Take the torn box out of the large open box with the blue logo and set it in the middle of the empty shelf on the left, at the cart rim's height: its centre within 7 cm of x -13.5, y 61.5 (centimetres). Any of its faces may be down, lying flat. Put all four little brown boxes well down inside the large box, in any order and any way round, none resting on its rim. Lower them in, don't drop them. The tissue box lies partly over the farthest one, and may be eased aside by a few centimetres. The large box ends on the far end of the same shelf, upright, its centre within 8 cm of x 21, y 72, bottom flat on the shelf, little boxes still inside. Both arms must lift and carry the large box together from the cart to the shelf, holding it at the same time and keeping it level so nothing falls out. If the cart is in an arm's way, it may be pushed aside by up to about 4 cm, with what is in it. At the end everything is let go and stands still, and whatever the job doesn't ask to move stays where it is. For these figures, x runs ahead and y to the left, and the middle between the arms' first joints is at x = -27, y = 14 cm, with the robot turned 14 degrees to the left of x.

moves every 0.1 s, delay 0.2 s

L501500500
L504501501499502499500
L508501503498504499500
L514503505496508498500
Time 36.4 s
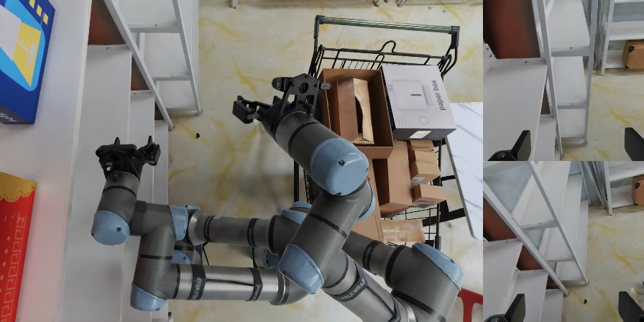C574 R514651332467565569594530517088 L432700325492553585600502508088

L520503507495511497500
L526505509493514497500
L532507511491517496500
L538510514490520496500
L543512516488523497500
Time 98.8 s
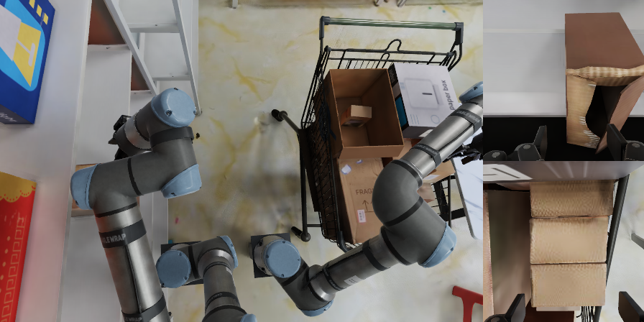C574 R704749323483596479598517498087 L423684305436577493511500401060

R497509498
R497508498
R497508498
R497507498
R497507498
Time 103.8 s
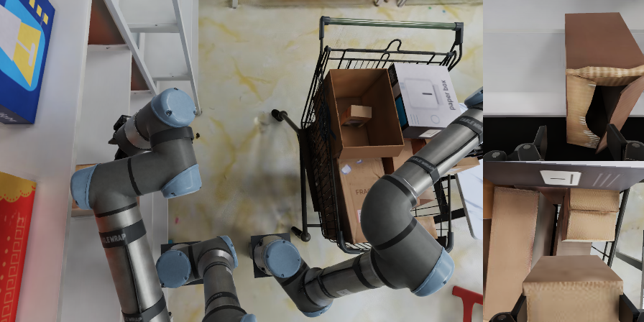C574 R694721319494600496600506507081 L423684305436577493511500401060

R489472494504498497490
R494485497
R496492498
R498495499
R499496499
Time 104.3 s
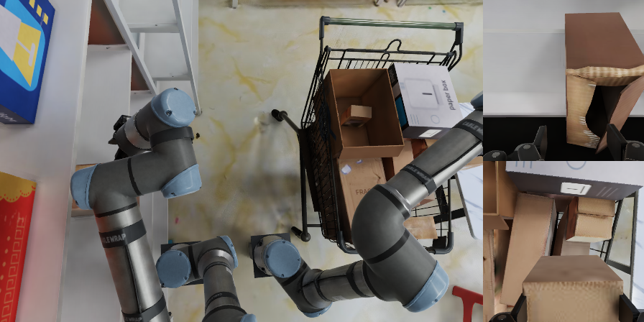C574 R689707317499600503599501510081 L423684305436577493511500401060

R500498499
hold
hold
hold
hold
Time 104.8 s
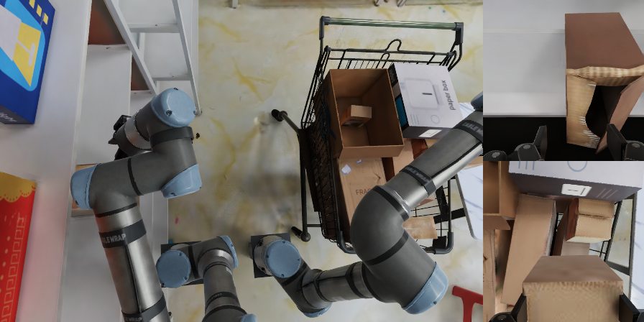C574 R688706316500600503599500511081 L423684305436577493511500401060

R488500511499499500490
R456500536499495500490
R411500566499490501490
R416500561499491501490
R381502573499488500490
R407503553500491500490
R383506555500488500490
R376508549500487500490
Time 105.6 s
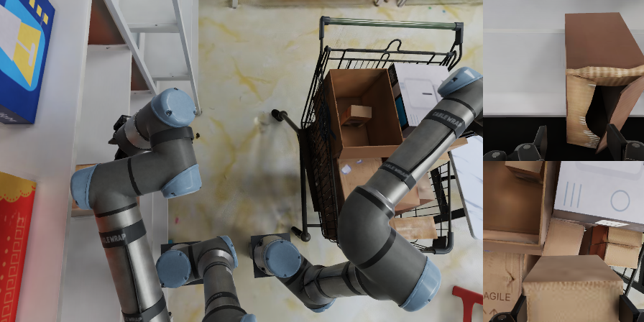C574 R667706332499600502598501518081 L423684305436577493511500401060

R399507537499490500490
R414507527499491500490
R445505515499494500490
R466503509500496500490
R482502504
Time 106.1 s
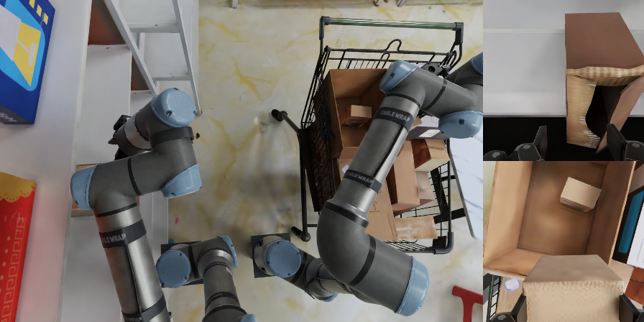C574 R636707345499600502596501529081 L423684305436577493511500401060

R491501502
R495501501
R497501501
R498501501
hold
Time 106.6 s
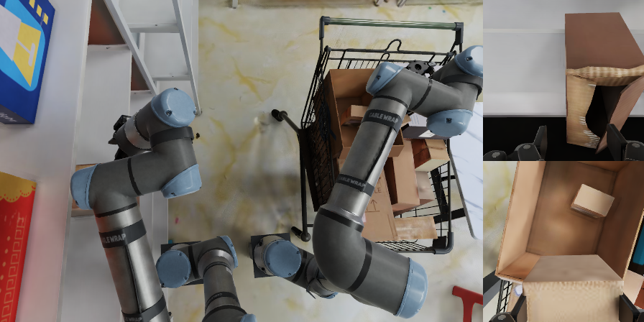C574 R630708347499600502595501532081 L423684305436577493511500401060

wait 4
R502507502
R504526507
R507554514
R510587518
R510615518
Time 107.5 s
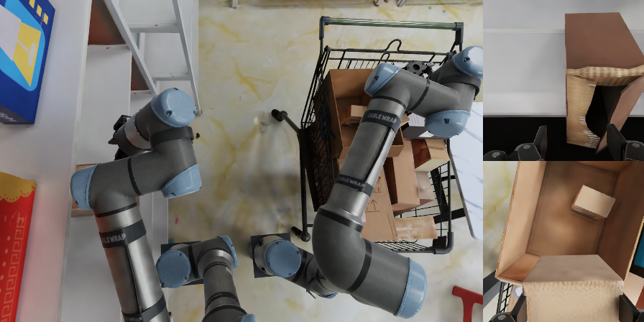C574 R629710348499600502595500532081 L423684305436577493511500401060

R508634512
R505608507
R502611499
R499606492
R497600487
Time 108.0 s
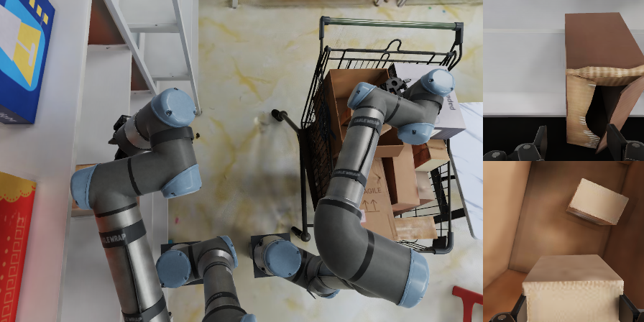C574 R632741352499600502595500532081 L423684305436577493511500401060

R496582486
R496557489
R498534492
R499519495
R500510497
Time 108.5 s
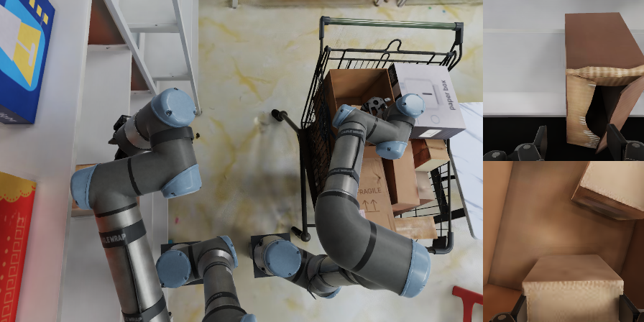C574 R631767350499600502595500532081 L423684305436577493511500401060

R500505498
R500503499
R500502499
hold
hold
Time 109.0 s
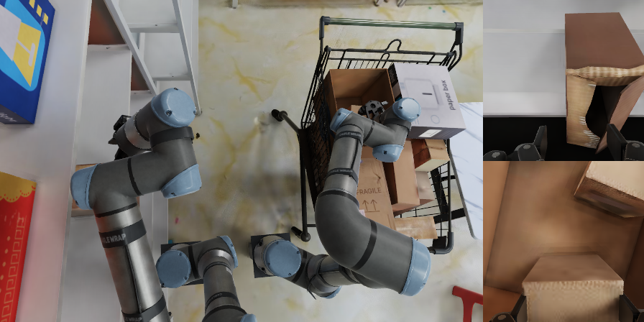C574 R631770349499600502595500532081 L423684305436577493511500401060

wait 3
R501502500
R501504500
R501506500
R501507500
R500507500
R500505500
R500504500
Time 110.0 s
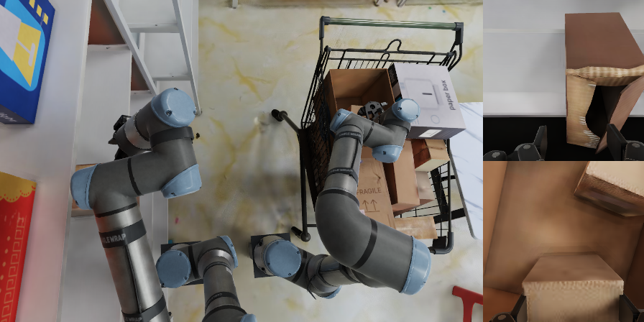C574 R631772349499600502595501532081 L423684305436577493511500401060

R500502500500500500514
R500501500500500500507
R500501500500500500507
R500501500500500500507
R500501500500500500506
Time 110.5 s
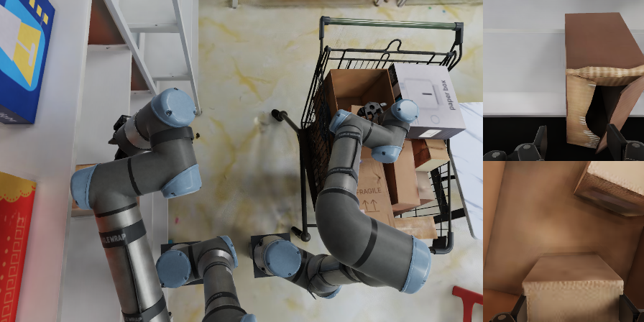C574 R631773349499600502595501532081 L423684305436577493511500401060

hold
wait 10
R500496500
R500492500
R500488500
R500484501
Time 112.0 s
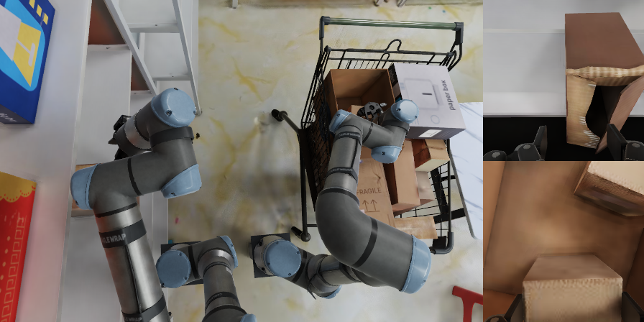C574 R631773349499600502595501532088 L423684305436577493511500401060

R500486501
R500489501
R500493501
R500495501
R500497501
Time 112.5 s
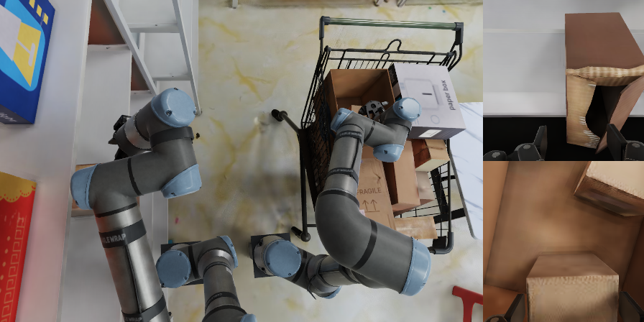C574 R631770349499600502595501532088 L423684305436577493511500401060

hold
hold
hold
hold
hold
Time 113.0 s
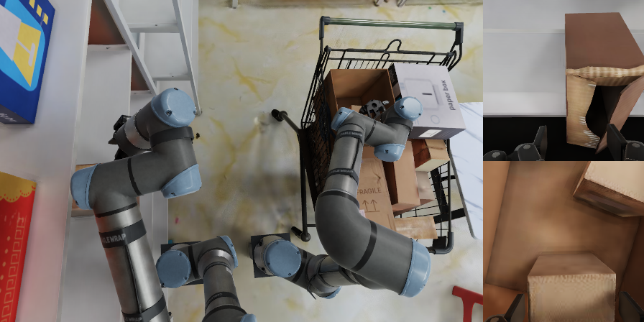C574 R631769349499600502595501532088 L423684305436577493511500401060

R501494501
R504476502
R507448502
R509416499
R510387493
R508366483
R505391483
R501388474
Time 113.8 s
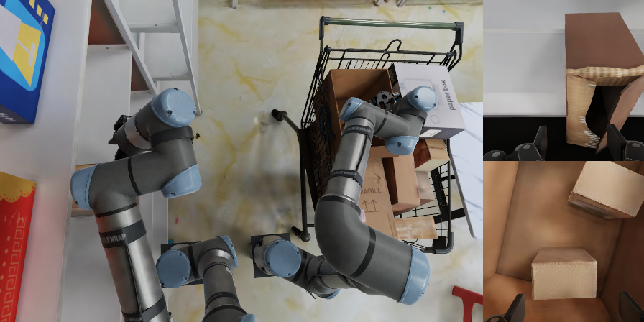C574 R633751349499600502595501532088 L423684305436577493511500401060

R497392468
R494397465
R494415468
R495441476
R497465484
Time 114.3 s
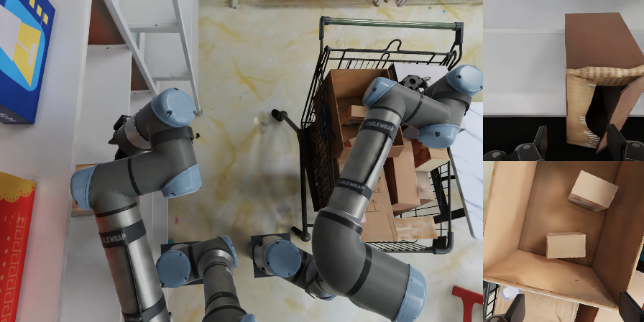C574 R633717342499600502595501532088 L423684305436577493511500401060

R498481491
R499491495
R500496497
R500498498
hold
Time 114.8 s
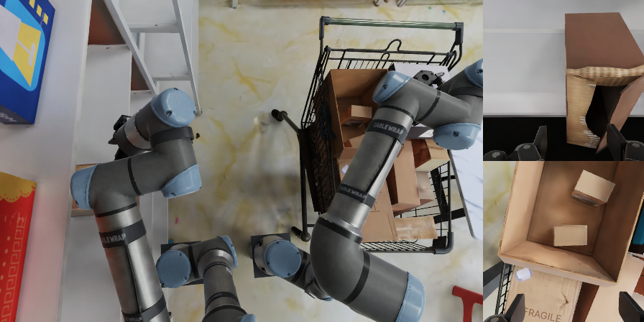C574 R632706338499600502595500532088 L423684305436577493511500401060

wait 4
R509504503500501501500
R532515511501505504500
R568533519502511507500
R609557522504517511500
R597551517504515510500
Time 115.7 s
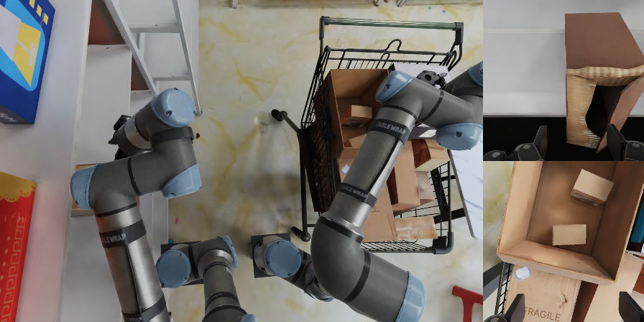C574 R635706338498600502595502530088 L423684305436577493511500401060

R625570509506518511500
R595555503505513508500
R618573491506516510500
R590557490505512507500
R607572478506515508500
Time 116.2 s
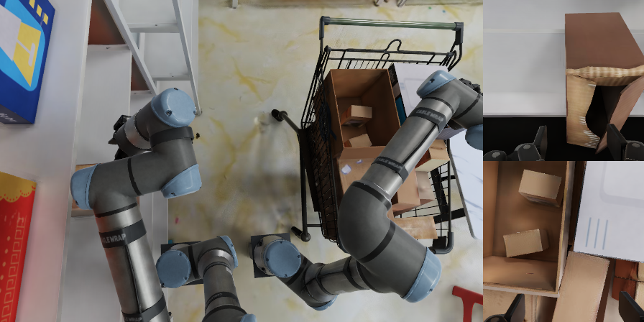C574 R665722343488599508598511515088 L423684305436577493511500401060

R580556481505511506500
R586562474506512506500
R572555474505510505500
R553542480504508504500
R535528486502505503500
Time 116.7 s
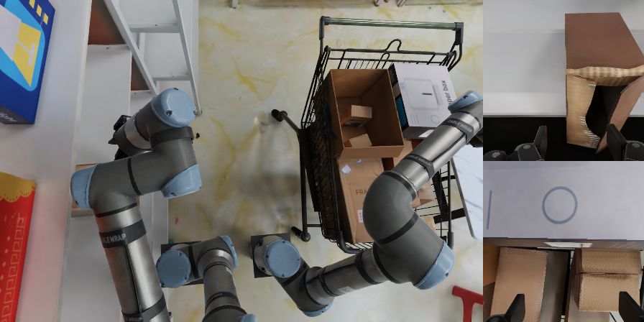C574 R693740338482597516598517503088 L423684305436577493511500401060

R519517492501503501500
R510509496
R505506499
R502504500
R501503500
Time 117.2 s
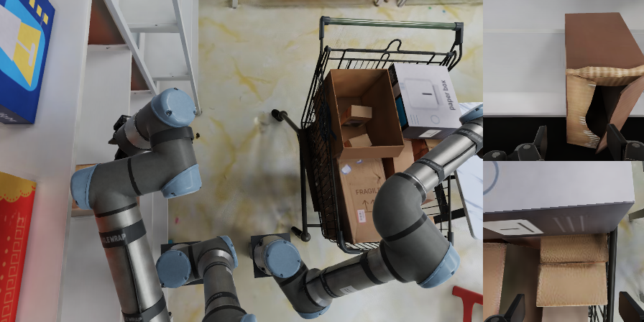C574 R704748333481596519598520498088 L423684305436577493511500401060

hold
hold
hold
hold
hold
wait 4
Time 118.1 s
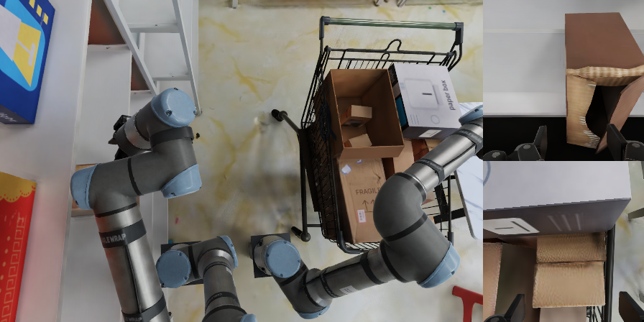C574 R705749333481596519598520497088 L423684305436577493511500401060

R498503499
R497507498501500501500
R496511497
R497511496
R498509496
R498509496501500501500
R498508496
R498508497
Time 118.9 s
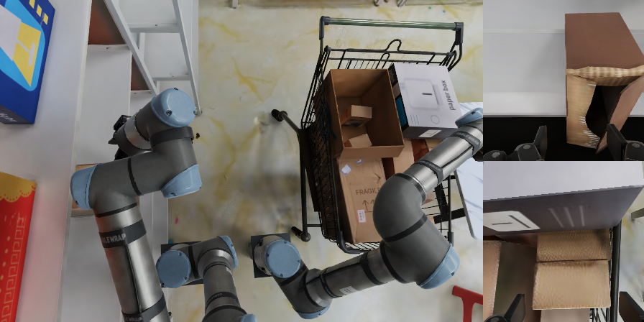C574 R703753333480596520598521497088 L423684305436577493511500401060

R499508497
R499508497
R499507497
R499506497
R499506497
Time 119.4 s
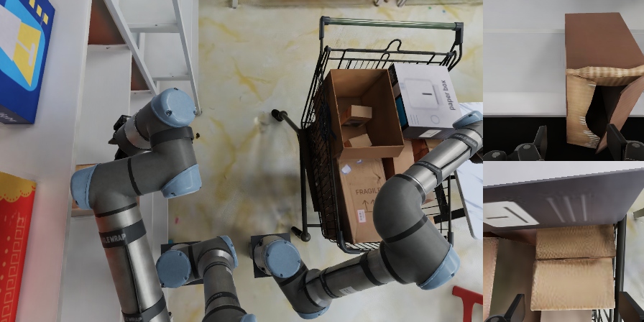C574 R703756332479596520598522498088 L423684305436577493511500401060

R499505498
R500504498
R500503498
R500503499
R500503499
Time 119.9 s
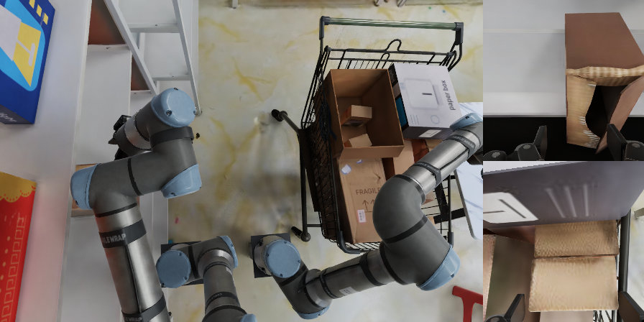C574 R702758331479596520598522498088 L423684305436577493511500401060

R500502499
R500502499
R500502499
R500502498
R500502498
